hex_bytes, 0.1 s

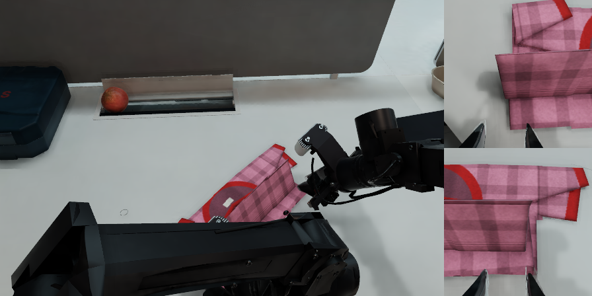R 173 541 442, -49 75 44, 67 0 74, 32. L -1 542 237, -46 80 38, 64 1 77, 33. Camera 606, 0 71 71, 100 0 0

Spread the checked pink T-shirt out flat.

7F5810819800800800A297E881380781D8127CDA1E
